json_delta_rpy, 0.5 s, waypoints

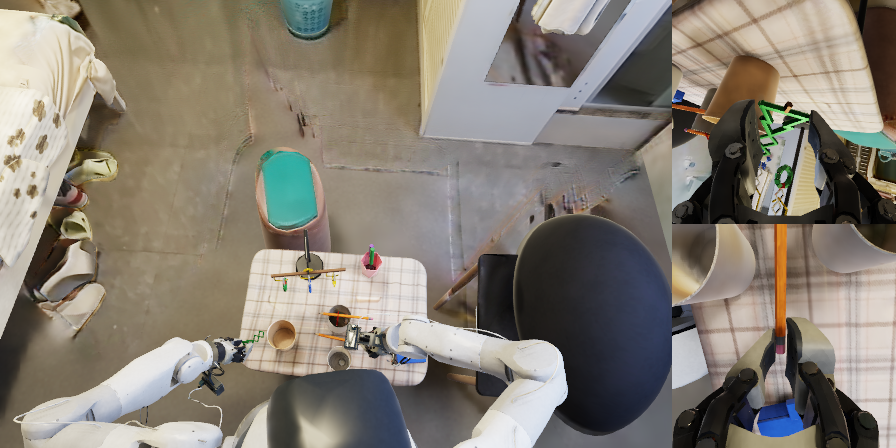R 313 -86 73, 4 49 -87, 99 -11 -1, 7. L 274 276 87, 31 -46 -83, 52 81 -26, 38. Camera 77 6 1433, 42 2 -91, 7 -100 2

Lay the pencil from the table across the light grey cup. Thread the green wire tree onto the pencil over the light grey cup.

{"right": {"position": {"x": -9.9, "y": -48.2, "z": 95.7}, "rotation": {"roll": 4.6, "pitch": -10.0, "yaw": 16.6}, "grip": 0.00}, "left": {"position": {"x": -56.7, "y": -155.7, "z": 22.3}, "rotation": {"roll": -25.7, "pitch": -18.1, "yaw": -5.2}, "grip": 0.00}}
